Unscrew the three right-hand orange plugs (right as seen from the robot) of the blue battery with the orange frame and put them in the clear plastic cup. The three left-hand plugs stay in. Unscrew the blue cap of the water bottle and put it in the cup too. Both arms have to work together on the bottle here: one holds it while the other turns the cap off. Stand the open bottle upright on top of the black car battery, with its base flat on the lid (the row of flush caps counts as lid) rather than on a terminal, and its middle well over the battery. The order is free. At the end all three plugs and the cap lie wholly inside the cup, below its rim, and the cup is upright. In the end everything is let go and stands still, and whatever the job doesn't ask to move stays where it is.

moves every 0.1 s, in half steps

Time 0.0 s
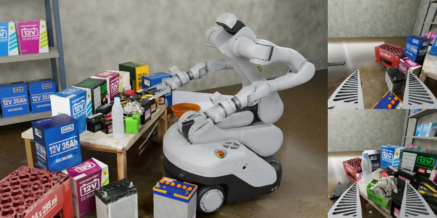C520 R480663760411535470468499595119e638616795 L526668640413540471467499595119e679611691

R489492490506490496500 L479502522499506502500
R478486477509480493500 L460502545499514504500
R480482480508482496500 L465504538499512502500
R478480477508482496491 L464504540501512503500
R476482477509478493491 L457506550501514504500
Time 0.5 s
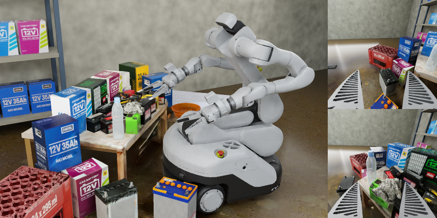C520 R476661756419542460454496589111e628630801 L518668649410537479476498597119e677617686

R471476473511476493500 L451506559499516504500
R468474471511476493495 L449506558499516504494
R468472471510476495495 L450504556499518504494
R467468473512478496500e319574550 L450504556499518504500
R467472473512478496494e307548552 L448504556499516504500
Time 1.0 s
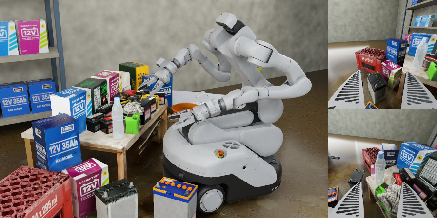C520 R471657748432552449436493577102e592651812 L506669664406534492490497599113e671628679

R462474480514476497494 L448504556499516504500
R464474481512476496500 L450504556499516504500
R462476488515480495495e349416618 L450504556499516504495
R462476488515478493495e355408597 L448504556499518504495
R455470488517476495500e366402573 L449504554499518504500
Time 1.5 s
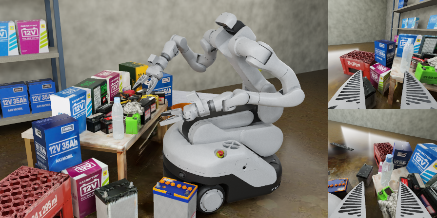C520 R464653742448562441421492561091e556640832 L494670678405530505505497600107e661640673

R453468488516478497494 L449504554498516506500
R469480474515478493494 L449504554498516506500
R471478475513478492500e411382536 L449502554499516504500
R468476478515480493494e420358535 L447502553499516504495
R470488477519482490494 L447504553499516504495
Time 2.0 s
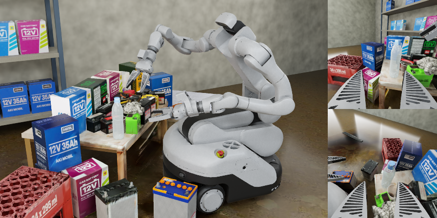C520 R458649736464572441411493545080e533616840 L482671692405527518519498598104e647650668

R467484480520482490500 L448504551498514506500
R458474481521486495494 L445506548499512504500
R449456477522486497493e368480419 L439506546499512504500
R445448470525484494500e358466405 L438504542499510504500
R445446457531482492494e350420396 L435508538499508504493
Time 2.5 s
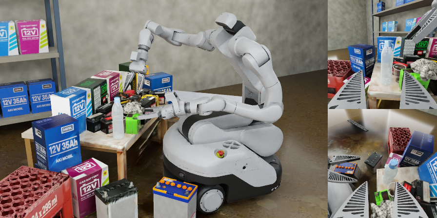C520 R454652733476582447407497536070e517602835 L468673704407524528529499596101e631657665

R444442450535482491494e351372387 L434510536499508502493
R438438452541480491500e356336379 L433508533499506502500
R433438461550482492494e366308365 L430508530499504502496
R429438473553484494494e380294355 L432510524499502502495
R426438488556488497500e401296356 L438506520
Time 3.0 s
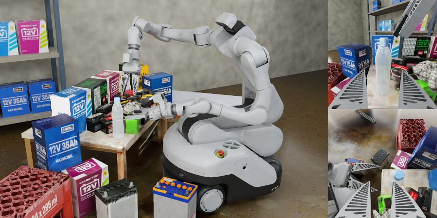C520 R451652722492589456404504526058e499591819 L453677712408524532533499595090e615662666

R423438507552494502500e428312374 L454502515
R420438510552498504494e447324364 L476496506
R425440501543500505494e466356365 L491494501
R446446479528498504500 L497496501
R478476477515496501500
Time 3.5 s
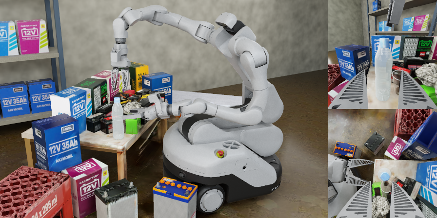C520 R439645722495599486403499524051e489563792 L449677714408523532533499595090e610662667

R486492485511498498494
R488502492512500496494e504464442
R489500490511500498500e506462441
R486490485511498500500
R490494488511498500500
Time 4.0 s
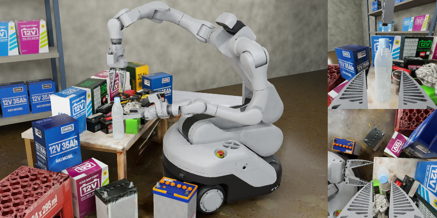C520 R437644719498600495403500524045e489556779 L448677714408523532533500595090e610662667

R490500492511500500500
R491502495510500497500
R492504497507500498500e508486465
R496504499e506486483
R494494498
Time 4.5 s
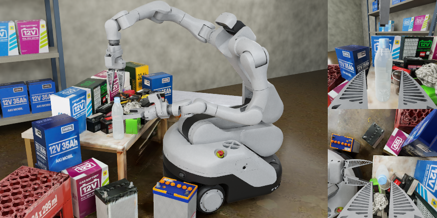C520 R436645718500600501403500524045e490555771 L448677714408523532533500595090e610662667

R496496501
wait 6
R499502504
hold
R499506502 L495502502
R499512502 L488504504
R501530503 L476506508
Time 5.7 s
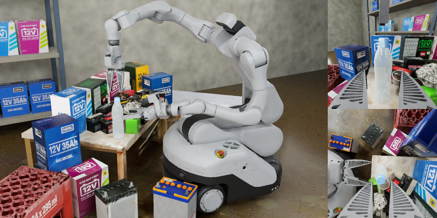C520 R435646719499600501403498524045e490555771 L447678715408523532533500595090e608662667

R506544502 L464508513
R510546497499500497496e497508503 L449510518500500500494
R508544494e497506501 L442510520500500500494
R498530499 L445506518499500502494
R503522499 L452504515
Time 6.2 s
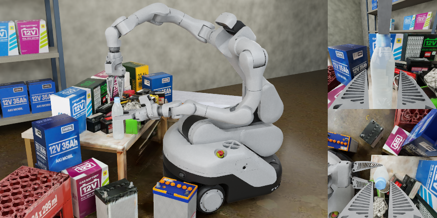C520 R435654719499600501403499524041e489557771 L435681719408523532533500595081e597662669

R504516499 L467504509
R505508498 L478502507
R505504498498500499493e503490499 L490500503500500500493
R503502497498500499493e503490499 L497498501500500500493
R499498497500498500486 L500500500500500500486
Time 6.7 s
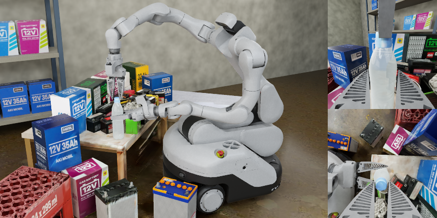C520 R436656719500600501403500524031e489557772 L431681720408523532533500595071e593662670

R501500498500500500486 L500500500500500500486
R499502502500500500486 L500500500500500500486
R497500501500500500486 L500500500501500498486
R497500501500500500493 L500500500501500498493
R499502502500500500493 L500500500500500500493
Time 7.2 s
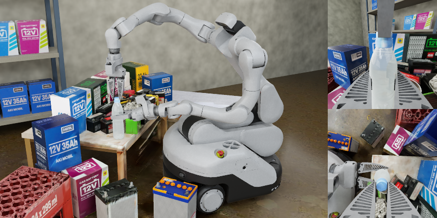C520 R436656719500600500403500524029e490557772 L431681720408523531532500595063e592662670

R500502500500488500493 L502500501500500500493
R500502500500476500490
R500500500500458500490
R500500500500446500490
R500500500499438502490
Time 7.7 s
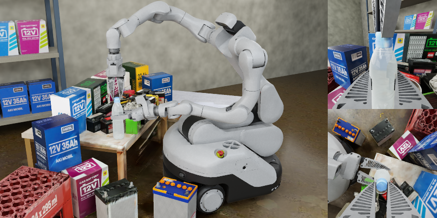C520 R436656718500600501400500492029e490555775 L431681720408523531532500595063e592662670

R500500500499434502490
R499500502500432500490
R497500501500430500490
R498500499500432500490
R498500499498432499490
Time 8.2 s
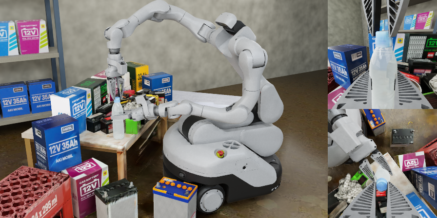C520 R436656718499600501423500436029e490554781 L431681720408523531532500595063e593662670

R498500499498432499490
R498502499498432499490
R498500499498436499490
R499500497498440499490e496510492
R499500497499450502490e498504487
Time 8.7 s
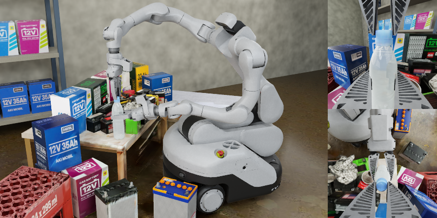C520 R436655718500600500469500405029e489557782 L431681720408523531532500595063e593662670

R499500497499458502490
R499498497498468499490
R499496497500476500490
R499484497500488500490e504486484
R499472496e507474486
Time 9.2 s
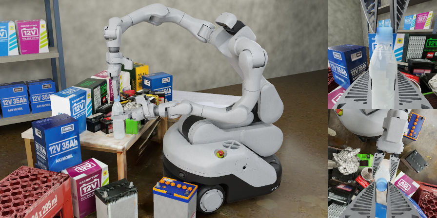C520 R436653719500600500490500401029e489558780 L431681720408523532532500595063e593662670

R498464495
R498466493
R499480496
R500492494e504488495
R503498492e504490495
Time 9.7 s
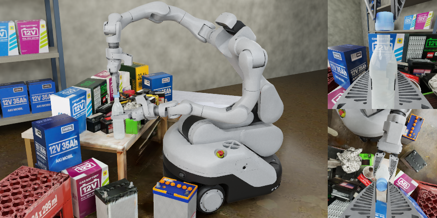C520 R436648719500600500490500401029e490554778 L431681720408523532532500595063e593662670

R501496492
R503498492
R502500494
R501500496
R503502497
R503502497
R503502497
R501500496
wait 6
R501502509
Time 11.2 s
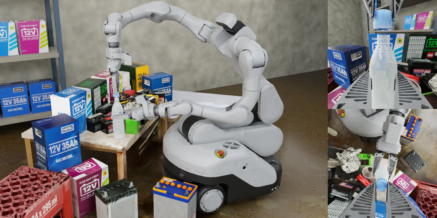C520 R436648718500600499490499401029e490553779 L431681720408523532532500595063e593662670

R502500518
R501498539
R500494553e515464531
R501498562e517462536 L500492500
R504500554 L500484500
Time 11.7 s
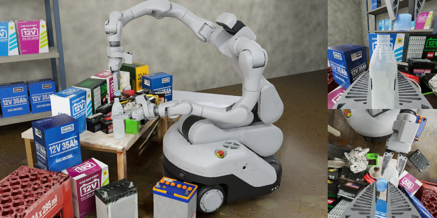C520 R436648729500600500489499401029e492549785 L432681720408524531532500595063e593662670

R502518547 L498466487
R502536541 L499454474500498500490
R504548525 L501468439499490502490
R502554511 L502488411501486503490
R500558506 L506504388500484500490
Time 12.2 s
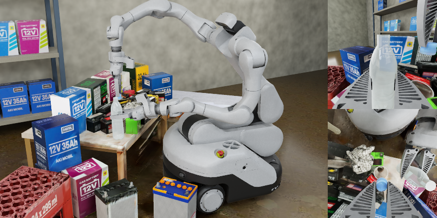C520 R436658736499600499490499401029e493549790 L432676705406524525525500597062e596662668

R501558504e488534510 L505498385499484502490
R501558504e488536510 L506500383499484502490
R505554493 L506504383502484501490
R503552491 L505508385501486503490
R504552489 L504516389499486502490
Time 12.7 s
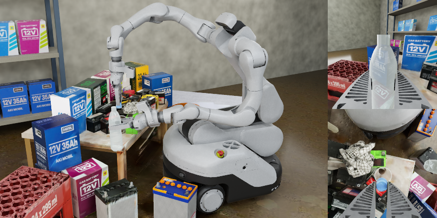C520 R436672738500600500489500401029e490556790 L433679674403524510511500599062e601662663

R503552491 L503536391499486502490
R503552492 L504548395500488500490
R503542492 L502560405500490500490
R500530494e495524502 L499560413499492502490
R498514493e496518505 L498564429499494502490
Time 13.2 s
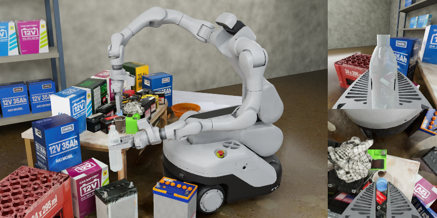C520 R437682737500600500490500401029e489561790 L435695648403525501501500600062e602661658

R499504491 L497566442499496502490
R498498493 L496560469
R497496490 L495552483
R497496490 L495532496
R498496489 L494516498
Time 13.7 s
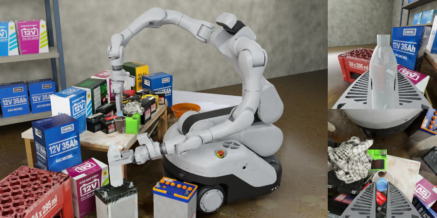C520 R437682738500600500489500401029e489562790 L435710642403525499499500600062e598660655

R498496489 L493498502
R497496490 L493492502
R497496490 L494488504
R497496490 L494490504
R497496490 L494490504
R498496489 L494490504
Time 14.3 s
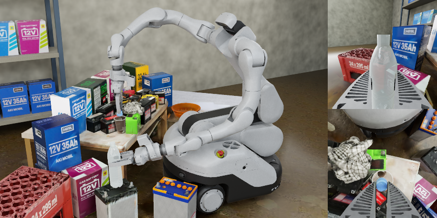C520 R437682737500600500490500401029e488562790 L435711641403525499499500600062e597660655

R498496493 L494490504
R499498497 L496490505
R499498496 L497494503
R499498496 L499496504
R499498496 L499496504
R499498496 L499496504
R499498496 L499496504
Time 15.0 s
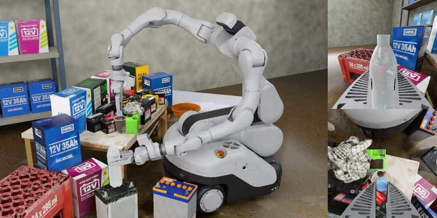C520 R436682737500600500490499401029e488562790 L434710642403524499499500600062e597660655

L499496504
hold
hold
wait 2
R500506500 L500502500
R500512500 L500504500
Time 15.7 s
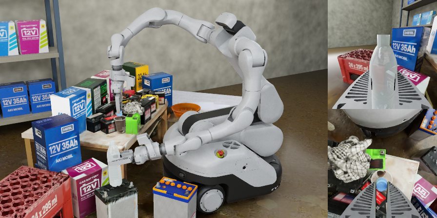C520 R436682737500600500490500401029e488563790 L434710642403524499499500600062e597660655

R501528498 L500510500
R501540498 L498514499
R501544498 L498516499
R501546498 L499518497
R501536498 L499518497
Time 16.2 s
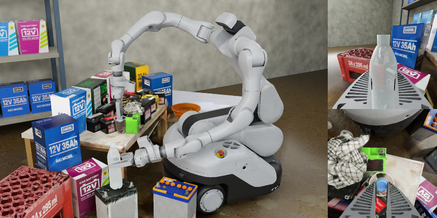C520 R437691737500600500490500401029e487567789 L435714642403524499499500600062e596660655

R500524500 L498516499
R498510499 L498510499
R498504499 L498506499
R499502497499500502514 L498506499
R499502497499500502505 L500506500
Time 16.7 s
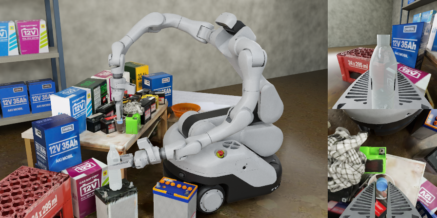C520 R437694736499600500490500401033e487568788 L434715642403523499499500600062e594659655

L501506498
L501506498
L501506498
L501506498
R499500504 L501506498
L503506499
L502506501
L502506501
L502506501
L502506501
L502506501
L502506501
L502504501
L502504501
L502504501
L503504499
L501504498
L500504500
L502504501
L503504499
L501504498
L500504500
L502504501
L503504499
L501504498
L500504500
L502504501
L503504499
L501504498
L500504500
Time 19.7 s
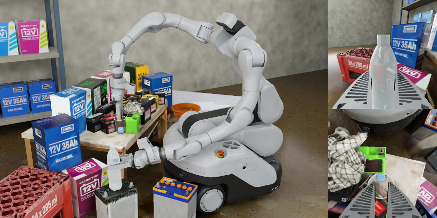C520 R436693736499600499490499401033e487568788 L434715642403523499499500600062e594659655

R500500500500500500494 L502504501500498500525
R500500500500500500494 L503504499500498500525
L502502501500500500518
hold
hold
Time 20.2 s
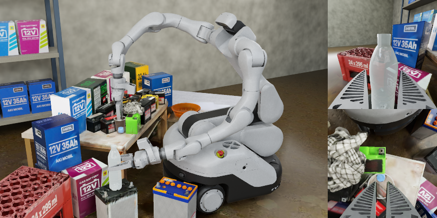C520 R436693736499600499490499401026e487568788 L434715642403523499499500600086e595660655

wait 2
R500492500 L509496499
R500482500 L518494498
R502458501 L541488498
R504440499 L561484496
R501416515501500498509 L585478499501500496500
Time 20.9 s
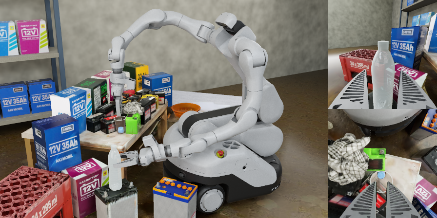C520 R436684737499600500490500400028e489563791 L442710642403522499499500600086e604660655

R498402529500500500509 L602474500500502494500
R494412559500500500511 L595486506491520478496
R493428580498500499507e524480568 L580502509483536464500
R492446599498502499511e526496577 L559504502481542459493
R490456598497500501508 L546506502479542458496
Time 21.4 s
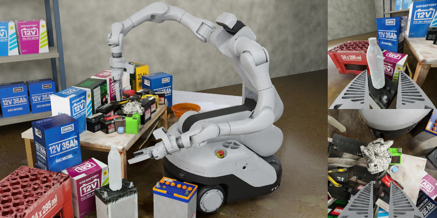C520 R435667756500600500490500401045e494557803 L462709646413546519525507596078e618654643

R490460594497500501511 L533500497478540460493
R491464603498500499508 L527500497478542460495
R492468588500500500509 L524498492477542462493
R493476574500502500506e516516538 L521494482476540462500
R493484549499502502505e511516527 L519494481476540462494
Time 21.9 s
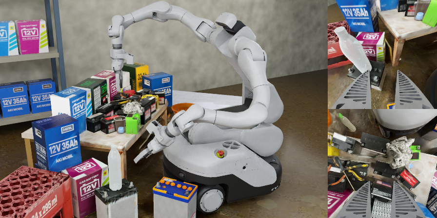C520 R433660778500600501489501401058e499558814 L472712651448577538564506577067e599637620

R494488523 L513486477477538464500
R497490503 L509482476478536467494
R496492494 L506480479477536469500e374400472
R496494492 L498478482482532474495e386406485
R496494492 L487468478484526479500
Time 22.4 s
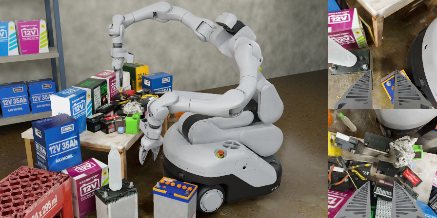C520 R433659781500600500489500401059e500559817 L480714649488593534585492551058e570616613

R496494492 L491474490486526480500
R496494492 L492476499488526481500
R496496492 L486472493487524483495
R496496492 L485472495487524483494
R496494492 L485476499487526483494
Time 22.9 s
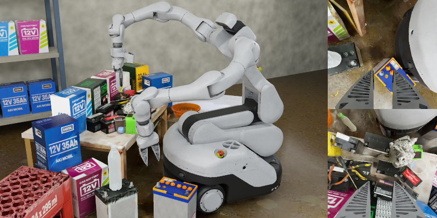C520 R433659781499600500489500401059e500559817 L486716649517596523591476533050e546597621

R496494492 L487478502486528485500
R496496492 L487482506488526487500
R496496492 L490486511488524487500
R496494492 L495496513488522487494e436478630
R496494492 L495498515487522489494e451498637
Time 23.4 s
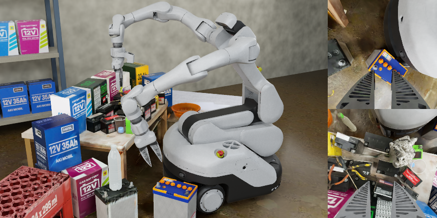C520 R433659781499600500489500401059e500559817 L490716649536593507591463518043e529586645

R496496492 L498512518486518497493
R496496492 L505528523486512503500
R496494492 L522542516490496511500
R496494492 L520546509494484521500
R496496492 L521544501496476528500
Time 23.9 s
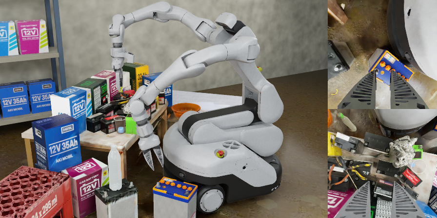C520 R433659781499600500489500401059e500559817 L492726653526596499594474521038e528583648

R496496492 L521544501497474533500
R496494492 L525546501497474531494
R496494492 L525546501496476528494
R496496492 L523536500497482520500
R496496492 L523526500498488512500
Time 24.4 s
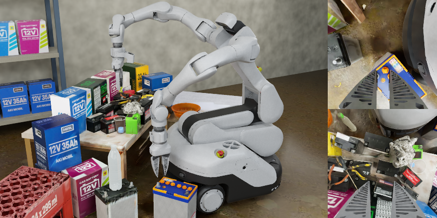C520 R433659781499600500489500401059e500559817 L496737654502600499592499538031e535581631

R496494492 L513512500500492506500
R496494492 L508506501
R496496492
R496496492
R496494492
R496494492
R496496492
